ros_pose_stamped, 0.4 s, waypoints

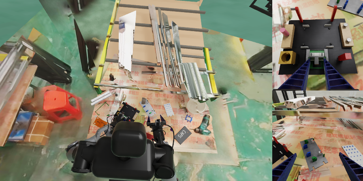R 338 -221 138, 95 14 -26, 15 -99 -1, 103. L 326 71 37, 62 -33 -71, -47 -88 0, 34. Camera 10 -49 1379, 42 1 -91, 5 -100 1
right_pose: {position: {x: 0.3379, y: -0.2211, z: 0.1385}, orientation: {x: -0.792, y: -0.055, z: -0.606, w: 0.048}}
right_gripper: {position: 0.1034}
left_pose: {position: {x: 0.3265, y: 0.0713, z: 0.0370}, orientation: {x: 0.896, y: -0.226, z: 0.371, w: 0.091}}
left_gripper: {position: 0.0337}

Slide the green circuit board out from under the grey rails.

left_pose: {position: {x: 0.3188, y: 0.0750, z: 0.0371}, orientation: {x: 0.897, y: -0.225, z: 0.370, w: 0.091}}
left_gripper: {position: 0.0205}
